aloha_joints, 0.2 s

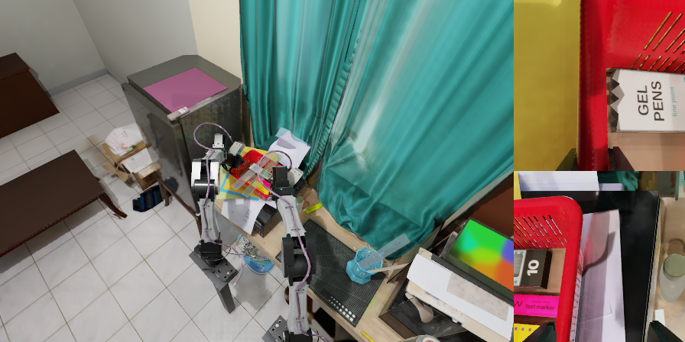R joints 49 125 109 -30 17 38, 422 191 323, 66 31 -68, 18 -95 -25, 41. L joints 43 115 81 -23 33 22, 416 483 252, 70 -10 -71, 9 -97 22, 10. Camera -160 -187 1264, 45 44 -78, 69 -72 0
[0.749, 2.014, 1.407, -0.401, 0.583, 0.390, 0.12, 0.855, 2.175, 1.896, -0.518, 0.305, 0.658, 0.46]

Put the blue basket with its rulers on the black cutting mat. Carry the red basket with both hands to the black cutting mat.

[0.749, 2.014, 1.408, -0.401, 0.583, 0.390, 0.00, 0.873, 2.286, 2.083, -0.632, 0.355, 0.695, 0.46]
